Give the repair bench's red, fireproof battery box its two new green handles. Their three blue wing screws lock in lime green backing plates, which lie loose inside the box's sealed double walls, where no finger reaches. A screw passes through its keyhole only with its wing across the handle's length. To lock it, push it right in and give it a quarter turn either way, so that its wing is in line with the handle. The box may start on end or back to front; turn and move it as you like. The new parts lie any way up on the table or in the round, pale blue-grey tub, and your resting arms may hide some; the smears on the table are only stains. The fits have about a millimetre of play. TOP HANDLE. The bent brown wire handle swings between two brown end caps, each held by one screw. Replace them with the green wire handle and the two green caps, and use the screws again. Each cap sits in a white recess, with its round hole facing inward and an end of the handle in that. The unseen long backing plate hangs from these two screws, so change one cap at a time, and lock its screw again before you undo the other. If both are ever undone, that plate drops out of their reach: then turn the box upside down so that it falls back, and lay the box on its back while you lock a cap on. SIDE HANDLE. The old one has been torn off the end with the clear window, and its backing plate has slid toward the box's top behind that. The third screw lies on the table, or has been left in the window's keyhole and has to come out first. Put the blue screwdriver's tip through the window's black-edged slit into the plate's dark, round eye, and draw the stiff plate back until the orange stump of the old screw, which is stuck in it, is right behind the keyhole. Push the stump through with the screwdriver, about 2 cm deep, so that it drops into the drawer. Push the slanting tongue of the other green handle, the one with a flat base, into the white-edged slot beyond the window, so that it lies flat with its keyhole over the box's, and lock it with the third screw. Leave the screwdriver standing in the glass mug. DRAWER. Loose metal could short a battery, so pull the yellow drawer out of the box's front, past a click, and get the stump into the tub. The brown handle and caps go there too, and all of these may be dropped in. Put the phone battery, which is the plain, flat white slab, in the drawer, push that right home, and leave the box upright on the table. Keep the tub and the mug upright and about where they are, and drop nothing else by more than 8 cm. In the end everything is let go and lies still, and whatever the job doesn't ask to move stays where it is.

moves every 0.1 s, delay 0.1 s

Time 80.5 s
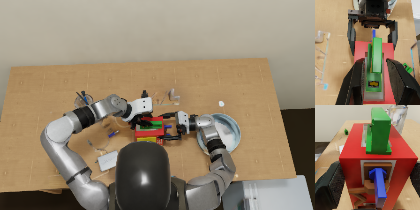C567 R504731322401513494494501600072e557710283 L496713323570572503510494401027e435662291

L445492494504482491500
L438500494506480490500
L442507492506481491500
L453525493506485493500
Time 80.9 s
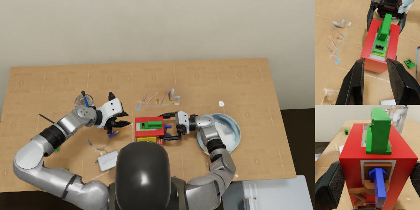C567 R504731322401513494494501600072e557710283 L474711322574562527536498407027e423664276

L461540495505488494500
L470555497504492495500
L472560501505491496500
L478558500505493496500e501539516
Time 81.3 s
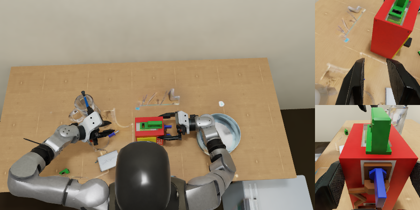C567 R504731322401513494494501600072e557710283 L463729319573556538547498412027e419672271

L477553502505492497500e502544510
L481539506506494498500
L484529510507495499500
L484522505504495499500
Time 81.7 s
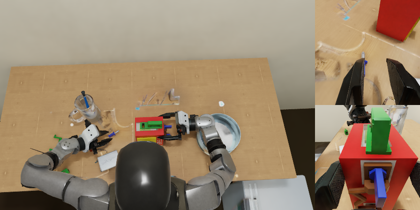C567 R504731322401513494494501600072e557710283 L458746318573552545552500415027e421684275

L487517502502496500500
L490508501500497500500
L494505499
L496504497
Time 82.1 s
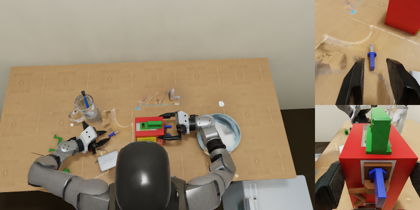C567 R504731322401513494494501600072e557710283 L455749320572550548555502416027e422690276

L497505496
L497505495
L497504495
L497503496
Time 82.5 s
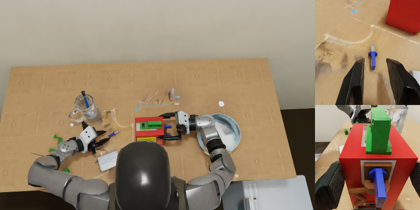C567 R504731322401513494494501600072e557710283 L455750319572550548555501417027e422690276

L498503497
L498502498
hold
hold
